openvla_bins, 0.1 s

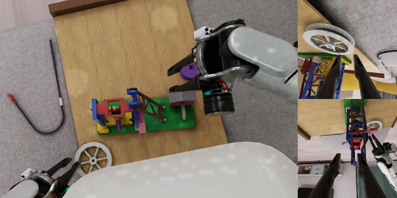R 39 -31 547, -56 21 80, 8 98 -20, 24. L -171 143 717, 35 -35 87, -92 -30 25, 18. Camera 781, 0 -20 -98

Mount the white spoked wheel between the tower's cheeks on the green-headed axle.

128 128 128 128 128 128 168 127 127 129 132 124 135 119
